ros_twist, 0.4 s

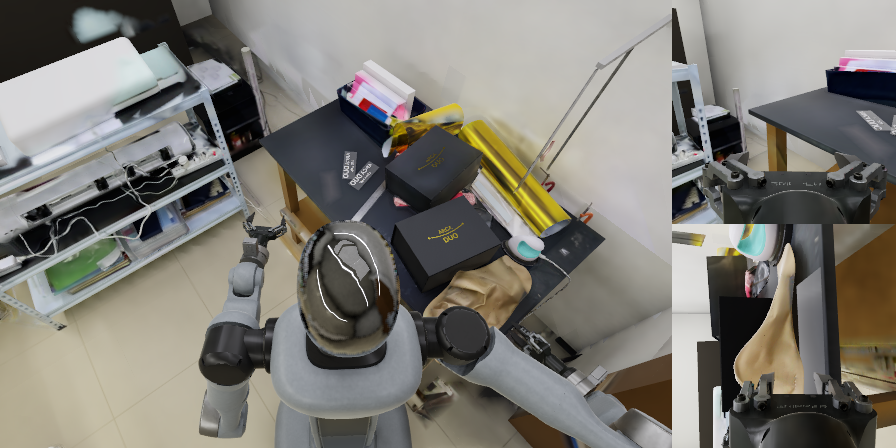R 125 -525 47, 84 44 -31, -28 -14 -95, 48. L 543 226 105, 95 -13 -27, -14 -99 -2, 102. Camera -198 20 1214, 53 -2 -85, -4 -100 -1

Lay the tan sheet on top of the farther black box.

right_twist: {linear: {x: 0.042, y: 0.023, z: -0.019}, angular: {x: 0.00, y: 0.00, z: 0.00}}
right_gripper: {position: 0.048}
left_twist: {linear: {x: 0.000, y: 0.000, z: 0.000}, angular: {x: 0.00, y: 0.00, z: 0.00}}
left_gripper: {position: 0.102}
